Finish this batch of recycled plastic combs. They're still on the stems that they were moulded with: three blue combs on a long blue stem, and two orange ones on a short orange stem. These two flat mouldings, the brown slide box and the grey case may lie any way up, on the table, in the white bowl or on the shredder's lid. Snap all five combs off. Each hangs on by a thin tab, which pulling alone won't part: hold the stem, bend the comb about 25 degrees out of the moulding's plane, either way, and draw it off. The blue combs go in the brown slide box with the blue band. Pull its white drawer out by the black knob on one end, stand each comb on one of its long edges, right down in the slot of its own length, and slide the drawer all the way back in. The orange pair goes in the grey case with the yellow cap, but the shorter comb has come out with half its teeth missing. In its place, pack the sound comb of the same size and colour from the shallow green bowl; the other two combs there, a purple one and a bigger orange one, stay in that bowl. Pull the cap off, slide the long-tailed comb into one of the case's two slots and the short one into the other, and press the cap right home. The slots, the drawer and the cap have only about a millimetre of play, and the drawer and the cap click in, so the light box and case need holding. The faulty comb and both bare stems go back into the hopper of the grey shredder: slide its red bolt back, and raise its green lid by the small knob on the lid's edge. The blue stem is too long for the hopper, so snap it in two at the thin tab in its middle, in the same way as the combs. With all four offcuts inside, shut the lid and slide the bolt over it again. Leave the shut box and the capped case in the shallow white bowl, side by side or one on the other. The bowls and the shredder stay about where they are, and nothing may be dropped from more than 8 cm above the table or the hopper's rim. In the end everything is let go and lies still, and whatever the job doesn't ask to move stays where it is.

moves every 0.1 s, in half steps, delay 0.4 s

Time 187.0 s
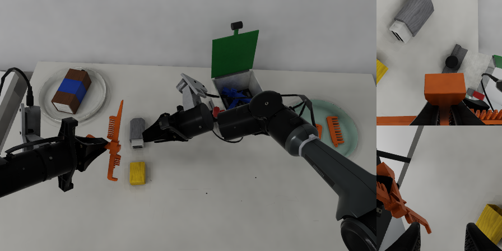C560 R478637321414550494544581539036 L456633318560556557518421558011

L547526545454496447490
L550524533457500451490
L544512523467502458490
L543502517476504464490
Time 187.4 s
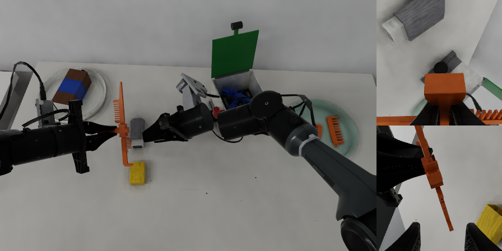C560 R478636321414550494544581539036 L459640329568555548494438579011

L535488512486502471490
L529478508494502476490
L526472506499500478490
L524470506499500478490
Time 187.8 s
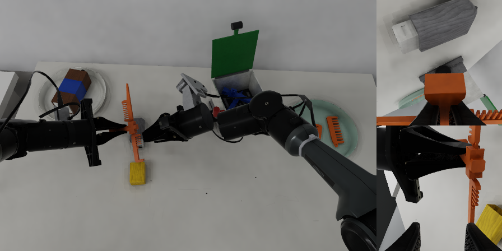C560 R478636321414550494544581539036 L463648334576553538483460590011

L524470506499500478490
L525470508501500478490
R506516504 L521474509501500482490
R513532507 L514480507501498486490
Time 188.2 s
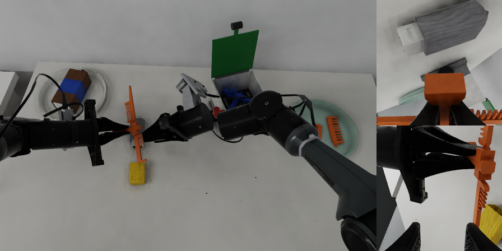C560 R478636321414550494544581539036 L463649334577553536483464592011

R519546511 L508486505499500492490
R521556511 L504492504
R514544505
R508526499
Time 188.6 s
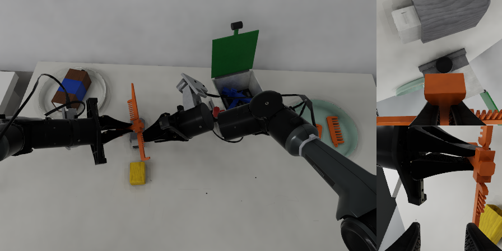C560 R479637321414550494544581539036 L466647334580548535481465592011

R502514496
R500508496
R500508496
R500506496
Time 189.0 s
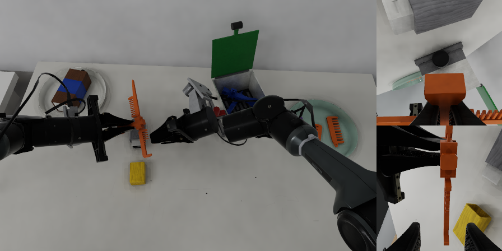C560 R481643323414550494544581539036 L467646335582546535480465592011

R500506498
hold
hold
hold
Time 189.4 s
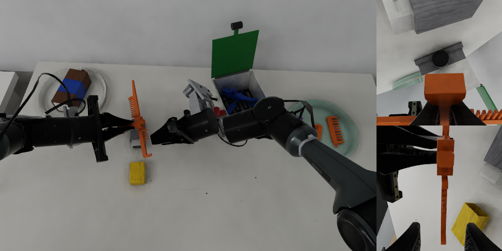C560 R481644323414550494544581539036 L467646335582546535480466592011

hold
hold
R482508497
R462518495
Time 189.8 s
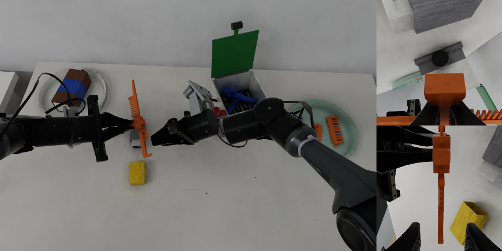C560 R482644323414550494544581539036 L467646335582546535480466592011

R451524493
R450520497
R460510501
R474502506
R486494507
R492490507
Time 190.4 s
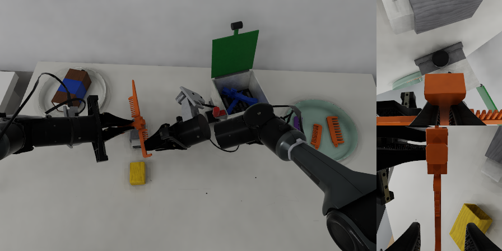C560 R477649321414550492544581538036 L467646335582546535480466592011

R494490506504502502464
R494488506504502502464
R494490504504500500480
R496492506
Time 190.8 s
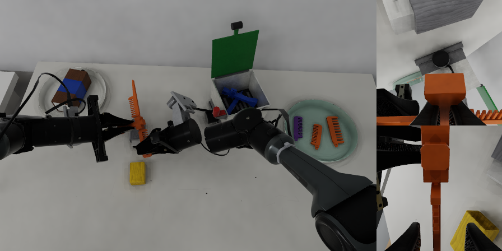C560 R473651320414550492544581538036 L467646335582546535480466592011

R500494506
R500496504
R498492502486510501496
R496486498472516500496
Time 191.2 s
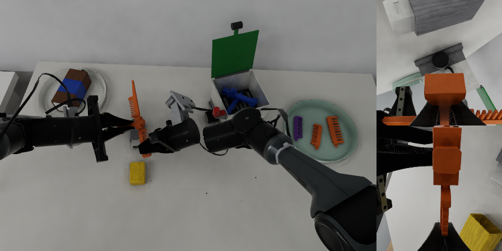C560 R472650320414550493544581539004 L466646335581546535480466592011

R494484498460522499496 L502500496
R494482498456524499496 L502500496
R494482500454526499496 L502500496
R494482500456526499496 L504500496
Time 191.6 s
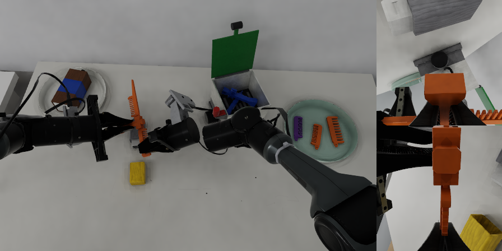C560 R472650321414550493545582535004 L466646336581546535480466592011

R494484502456526499496 L504500496
R494484504456526499496 L502500496
R494482498458524499496 L502500496
R493480492460524497496
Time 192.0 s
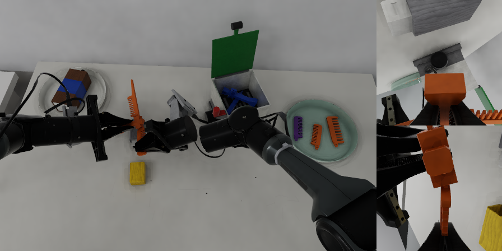C560 R470647320413548492548588508004 L466646336581546535479466592011

R493482488472518498496
R495486484484512497496
R495490480492506499496
R495490478492504499496 L496502504
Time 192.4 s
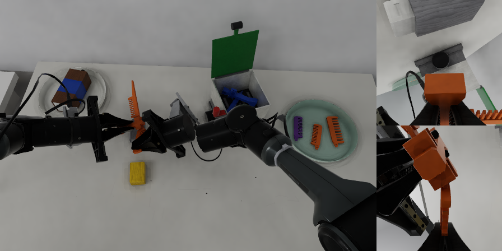C560 R468644319412546492547586479004 L466646335581546535480466592011

R495492482494502498496 L496502504
R499494492 L496502504
R502498496 L496502504
R502502496 L496502504
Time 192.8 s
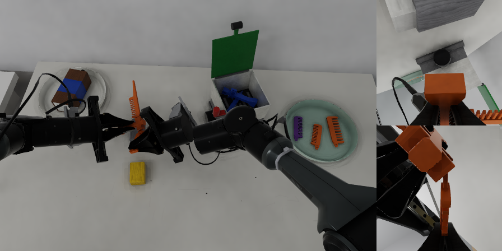C560 R467642317412546493546582466004 L467646335582546534480466592011

R502502496 L496502504
R502502496 L496502504
L496502502
L496502502
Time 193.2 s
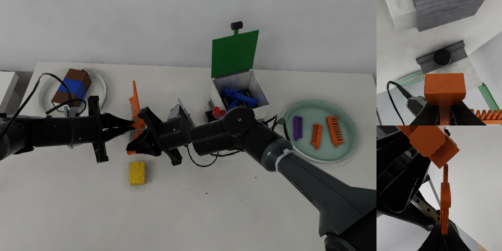C560 R467640316411546493545581463004 L467646335582546534481466592011

hold
hold
hold
hold
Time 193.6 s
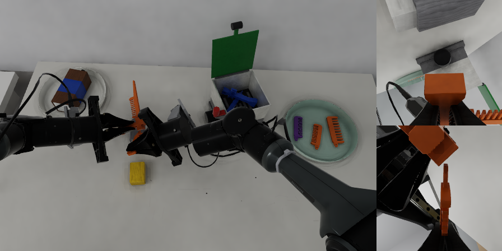C560 R467640316412546493545581463004 L467646335582546534481466592011

R497452490512496501496 L503498486519506511490
R495404478524490502496 L504496472536512524490
R501368478534490502496 L503494460548518533490
R509354481538492499496 L505490456553522537490
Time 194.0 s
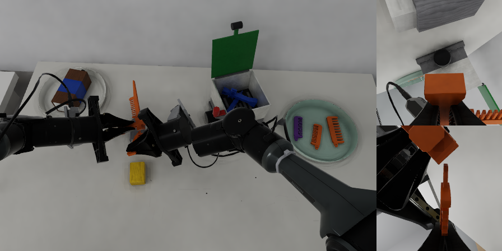C560 R467640316412546493545581464004 L467646335582546534481466592011

R528366504534500494496 L503492456551522537490
R546386527529508488496 L501496456547522537490
R570416564521524481496 L499502454545522537490
R590438594517536477496 L497506452545524539490
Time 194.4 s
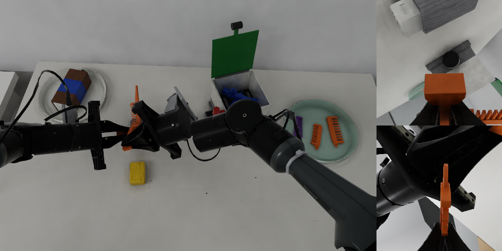C560 R467626313412547496547585477004 L467646330578550537493448585011

R606464615508548475496 L495508456541522537490
R612484625505554478496 L494510462536522534490
R615502627499558482496 L492512472526516526490
R617512629497560484496 L493512480517510519490
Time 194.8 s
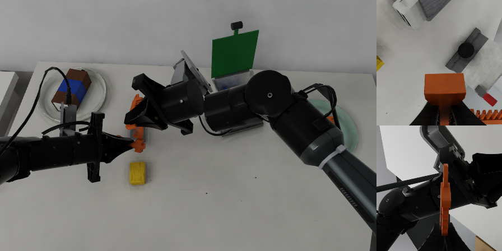C560 R474607316416554505553584491004 L467644322573555540517428568011

R617528629495560486496 L495510490509504511490
R619542626493562486496 L498510496504502506490
R620558620489562487496 L498510498
R620566612489562489496 L498510498
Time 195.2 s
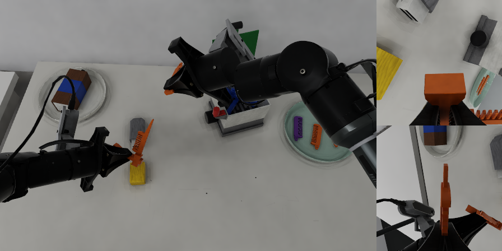C560 R491604331428565524561576478004 L466645315568559543536421550011

R611576599487558491496 L498510500
R602582587489554491496 L498508500
R585584573489546493496 L498508500
R574584561489540493496 L498508500
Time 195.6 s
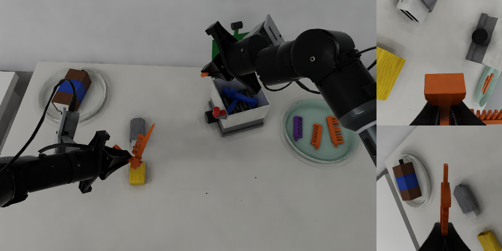C560 R509612345444574536558567453004 L466645315568559544539421547011

R557570550494532494496 L500506500
R545556543498526494496 L500506498
R533530538506518494496 L500504498
R526510536510512495496
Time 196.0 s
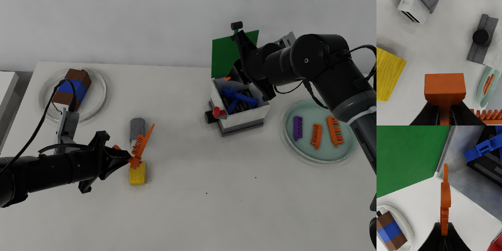C560 R522627353457582537548556432004 L466645315567560544540421546011

R522500535514510495496
R522498535514510495496
R522496535514510495496
R520492535514508497496
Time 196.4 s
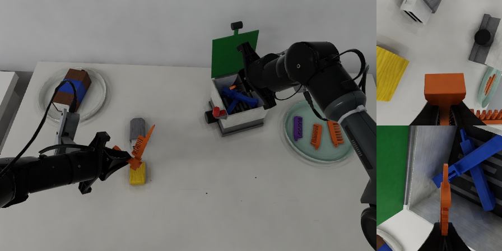C560 R526636354461586534542549424004 L466646315567560544540421547011

R514508525512506497496
R507528514508504497496
R500540500
R496534494
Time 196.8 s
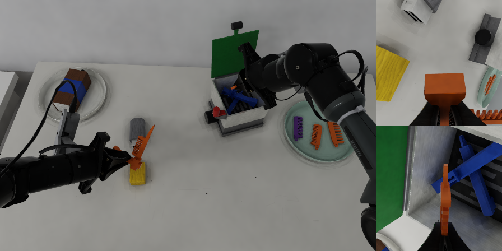C560 R527637355462585536541550424004 L466646314567560544540421547011

R489526493506498500496
R487524493506498500496
R488512497506498502496
R490500501506498502496
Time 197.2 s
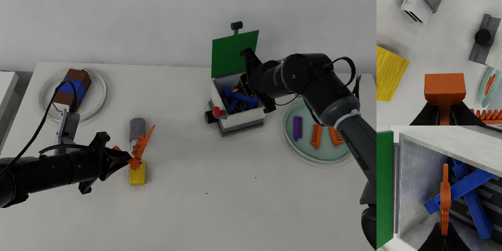C560 R529643356465586538539550423004 L466646314567560544540421547011

R490488503506498502496
R492484503
R492486503
R492488503
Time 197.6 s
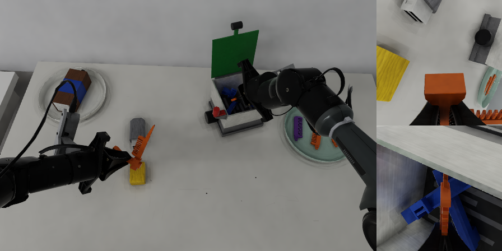C560 R528649355466586538540550423004 L466646314567560544540421547011

R494490500
R496494500
R498496500
hold
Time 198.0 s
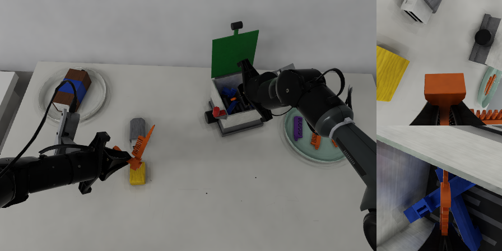C560 R528648355465585539540551424004 L466646314567560544540421547011

hold
hold
R500500500500500500526
R500500500500500500526
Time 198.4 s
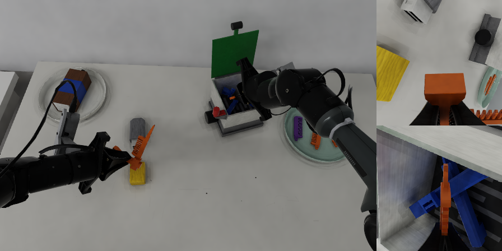C560 R527647355465584540540553425004 L466646314567560544540421547011

R500500500500500500517
hold
hold
hold
hold
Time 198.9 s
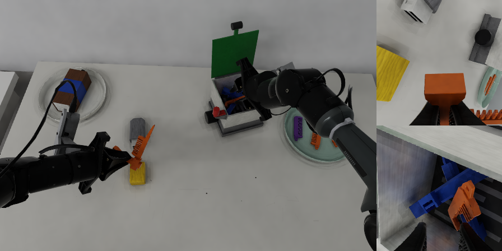C560 R527647355465584540540553425028 L466646314567560544540421547011

R496464500500504506500
R492428501503506512500
R484394499504514526507
R476376496503520540507
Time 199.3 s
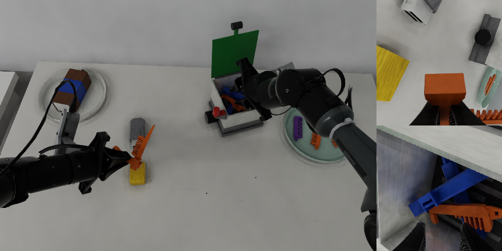C560 R527647355465584540540553425029 L466646314567560544540421547011

R467380484497524550500
R460388475490524559500
R449412457480522559500
R442432444472518560500
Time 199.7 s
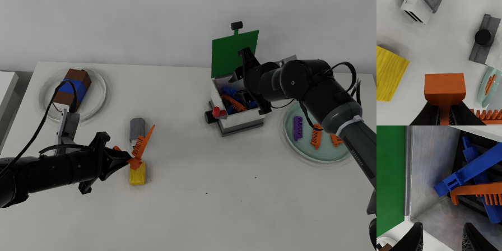C560 R525636355460580544533557425033 L466646314567560544540421547011

R433468428460512555500
R424496417451506551500
R424520411445502546500
R426532411443498542500
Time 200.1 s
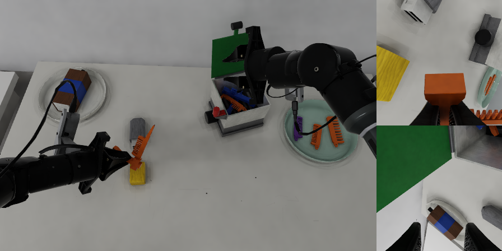C560 R517618351443567547504560420035 L466646314567560544540421547011

R428542407439498540500
R427546403434496538500
R427548403432496539500
R428546405430498539500
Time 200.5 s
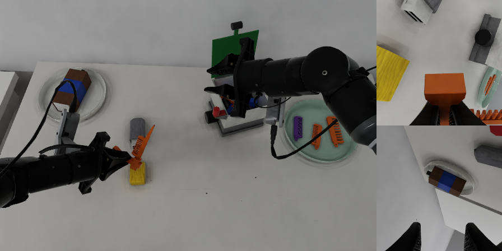C560 R507615339429560537485538409035 L466646314567560544540421547011

R432542414428500539500
R437538420426502539500
R444534436428504539500
R448532447430506539500
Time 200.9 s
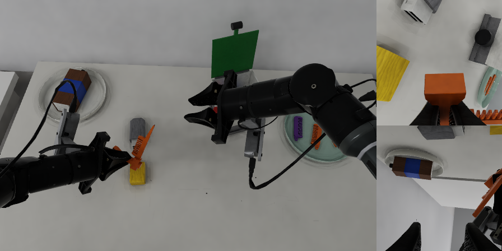C560 R497621327419554522479507403035 L466646314567560544540421547011

R455524461436508536500
R460514471440510536500
R466506478450508531500
R473502482458504529500
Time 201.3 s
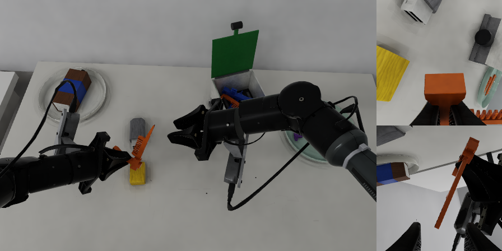C560 R490626319411545513473474407035 L466646314567560544540421547011

R477500479467498522500
R480500475475494518500
R484498473479492515500
R484496473481492515500
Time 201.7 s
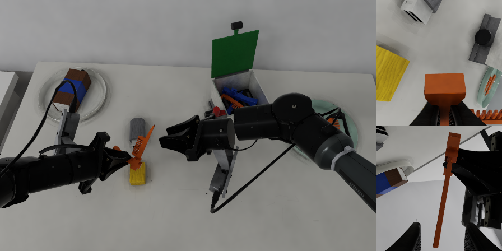C560 R486629318408536514469453418035 L466646314567560544540421547011

R484496473481492515500
R484496473481492515500
R493502484483490513500
R504510498489490509500
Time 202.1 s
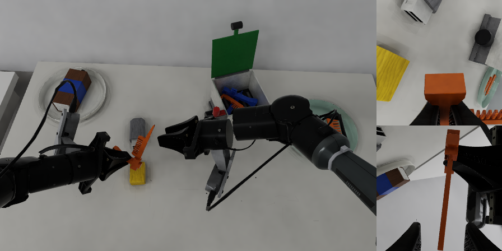C560 R485630319407534515468449420035 L466646314567560544540421547011

R506506502492492507500
R504494502496494504500
R499486492500494504500
R497484488500492506500
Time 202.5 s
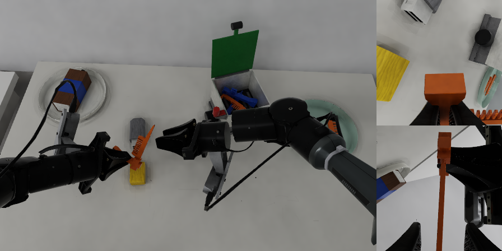C560 R484631318406531512471442424035 L466646314567560544540421547011

R497486488500492504500
R497486486500492504500
R497488490500494504500
R500492494
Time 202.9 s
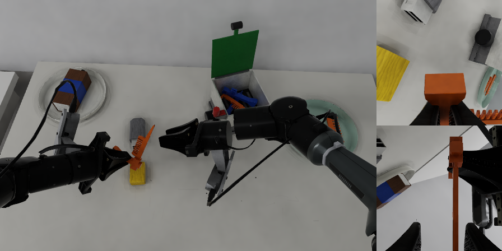C560 R485633320406531512471441425035 L466646314567560544540421547011

R500494498
R500496500
hold
hold
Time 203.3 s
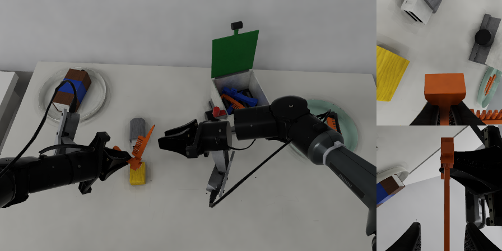C560 R485632318405530509474440424035 L466646314567560544540421547011

hold
R484504501
R468508502
R452514501
R444522502
R450522503
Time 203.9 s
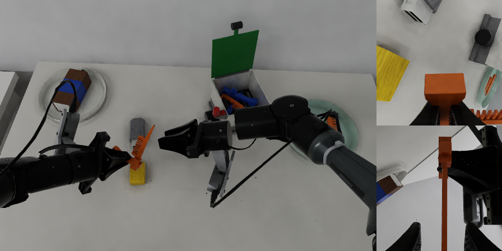C560 R485631318405530509474440424035 L466646314567560544540421547011

R458518503
R470512504
R478508505
R486506505
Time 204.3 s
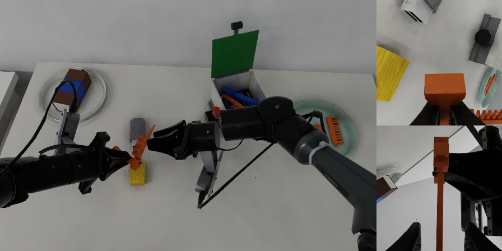C560 R478633318405529508476441423035 L466646314567560544540421547011

R492504505
R496502502498504500464
R496500502498504500464
R496502502498504500480
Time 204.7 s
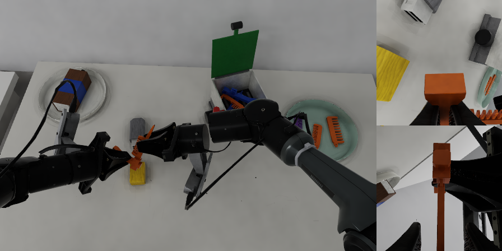C560 R474635318405529508476441423035 L466646314567560544540421547011

R496502500
hold
hold
R498498494514504493496
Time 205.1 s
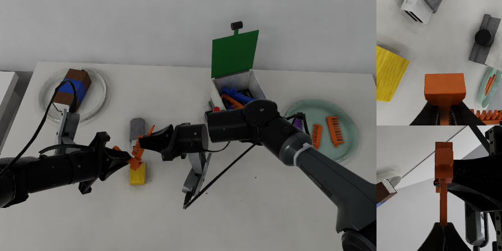C560 R474635319405529508475440424004 L466646315567560544540421547011

R495496490527508484496
R495494488539510479496
R495492486547510477496
R495494486548508475496
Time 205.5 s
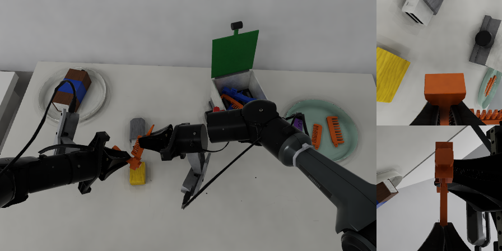C560 R473635319405529510474441424004 L466646315567560544540421547011

R495496484548508475496
R497496486548508473496
R497498488550508473496
R497490486548508473496
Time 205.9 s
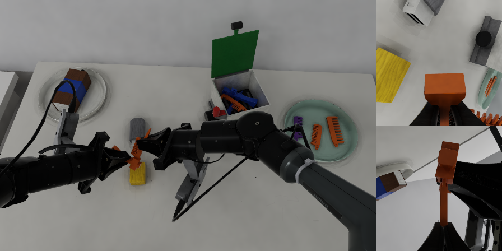C560 R472634317409536522464458417004 L465646315566560544540421547011

R499484486548506473496
R501472484542504475496
R501462484537500480496
R499466490527498486496 L496502502
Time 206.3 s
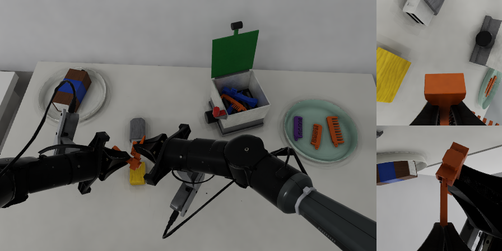C560 R471634315416540536454483413004 L465646315566560544540421547011

R500478494521494489496 L496502504
R502494500515494489496 L496500504
R511498511515496487496 L496500504
R513498513515498487496 L496502504
